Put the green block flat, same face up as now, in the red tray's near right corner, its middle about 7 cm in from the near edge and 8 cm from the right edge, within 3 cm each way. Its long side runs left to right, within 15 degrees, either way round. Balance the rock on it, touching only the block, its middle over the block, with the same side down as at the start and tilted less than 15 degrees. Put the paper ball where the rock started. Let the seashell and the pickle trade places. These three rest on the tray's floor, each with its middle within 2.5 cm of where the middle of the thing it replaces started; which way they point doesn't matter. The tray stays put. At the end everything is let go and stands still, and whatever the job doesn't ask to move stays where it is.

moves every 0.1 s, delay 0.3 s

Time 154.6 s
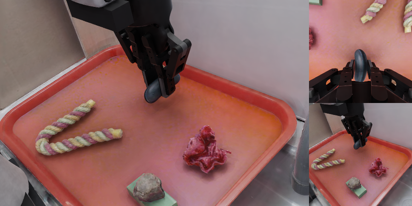C539 R483580357497600498424499565024e441420326

R473496515498430503490
R476496513498436504490
R481500508497450503490
R487504505497461503490
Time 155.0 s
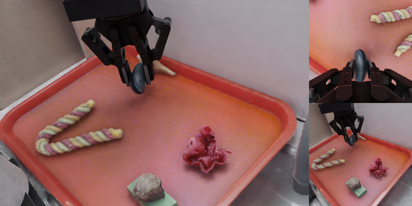C539 R474580365497600496400497499024e438420328

R493509501497475502490
R496515498498486502490
R499516497498493502490
R501516497499497502490
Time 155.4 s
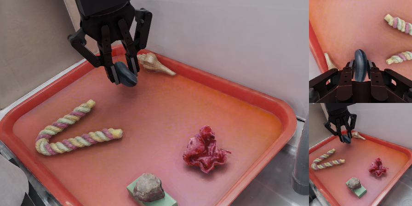C539 R468581369498600494412495452024e438420330

R502512499
R502507500
R501504501
hold
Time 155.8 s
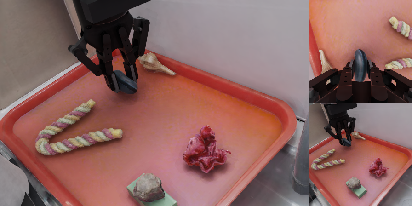C539 R467584368497600492417493444024e443422332

hold
hold
hold
hold
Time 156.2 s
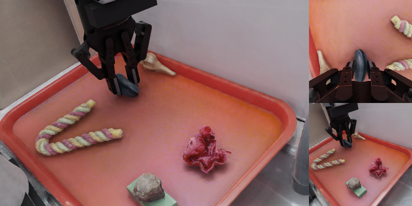C539 R467586369497600491417492444024e445423333

hold
hold
hold
R500499500500500500524
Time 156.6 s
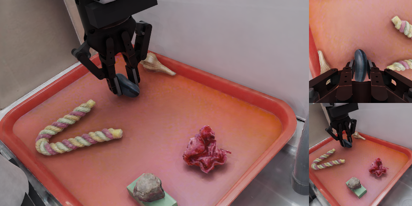C539 R468586369497600491418493444024e446423333

R500499500500500500524
R500494501500500500524
R500488501500500500517
R501479502500500499509
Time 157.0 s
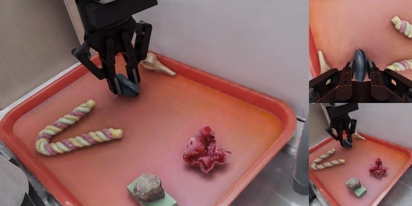C539 R468586369497600491418493444027e445423333

R502471500
R503474497499497497500
R503479495499495495500
R503486494499493492500
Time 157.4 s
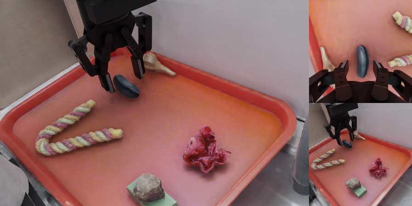C539 R468584371496600493417493445048e443422333

R503493495500492491500
R504495498501491488500
R505497502502491486500
R505496506503490484500
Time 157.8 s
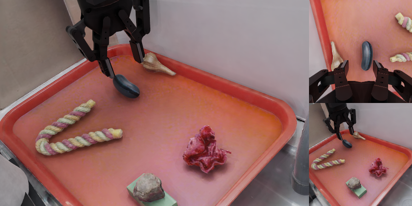C539 R469579374502600494419498441048e437420330

R506496510504490482500
R508494514504489481494
R510494516504488480494
R512493515503489480494
